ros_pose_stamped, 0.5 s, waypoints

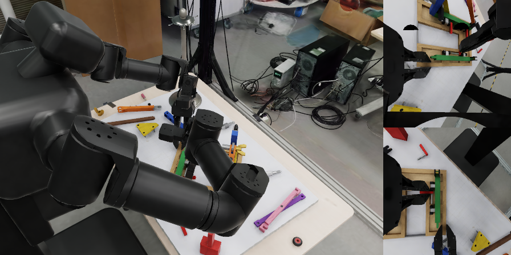R 349 -27 44, -11 12 -99, 73 69 0, 9. L 410 128 22, -36 -36 -86, -69 72 -1, 16. Camera -52 -630 977, 40 59 -70, 83 -56 0
right_pose: {position: {x: 0.3486, y: -0.0271, z: 0.0443}, orientation: {x: -0.393, y: -0.916, z: -0.033, w: 0.076}}
right_gripper: {position: 0.0093}
left_pose: {position: {x: 0.4101, y: 0.1284, z: 0.0215}, orientation: {x: 0.357, y: -0.897, z: 0.103, w: 0.241}}
left_gripper: {position: 0.0162}

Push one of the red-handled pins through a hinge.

right_pose: {position: {x: 0.3556, y: -0.0211, z: 0.0442}, orientation: {x: -0.393, y: -0.916, z: -0.033, w: 0.076}}
right_gripper: {position: 0.0000}
left_pose: {position: {x: 0.4108, y: 0.1291, z: 0.0215}, orientation: {x: 0.358, y: -0.897, z: 0.101, w: 0.240}}
left_gripper: {position: 0.0000}
